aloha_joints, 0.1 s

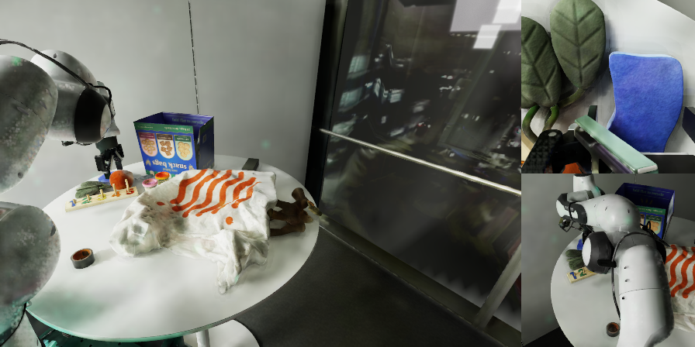R joints 33 63 18 -53 -18 112 115, 582 524 26, -1 -2 -100, 92 40 -2, 80. Camera -23 -373 497, 82 36 -44, 41 -91 2
[0.575, 1.101, 0.306, -0.917, -0.318, 1.958, 2.005, 0.92]

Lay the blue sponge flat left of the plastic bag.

[0.579, 1.139, 0.304, -0.875, -0.320, 1.975, 1.993, 0.92]
